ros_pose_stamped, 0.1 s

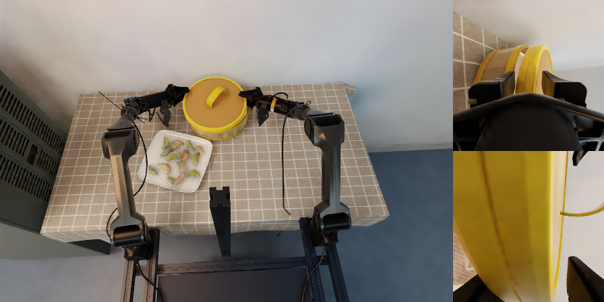R 536 -88 99, 49 86 -16, 2 18 98, 36. L 577 152 99, 42 -88 -22, -10 -29 95, 36. Camera -167 14 936, 48 -2 -88, -6 -100 -1
right_pose: {position: {x: 0.5357, y: -0.0878, z: 0.0993}, orientation: {x: 0.171, y: 0.743, z: 0.619, w: 0.189}}
right_gripper: {position: 0.0361}
left_pose: {position: {x: 0.5774, y: 0.1525, z: 0.0989}, orientation: {x: 0.777, y: 0.092, z: 0.203, w: 0.589}}
left_gripper: {position: 0.0359}

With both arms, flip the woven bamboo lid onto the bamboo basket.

right_pose: {position: {x: 0.5359, y: -0.1017, z: 0.0957}, orientation: {x: 0.162, y: 0.798, z: 0.545, w: 0.200}}
right_gripper: {position: 0.0406}
left_pose: {position: {x: 0.5727, y: 0.1859, z: 0.1244}, orientation: {x: 0.779, y: 0.127, z: 0.235, w: 0.568}}
left_gripper: {position: 0.0348}
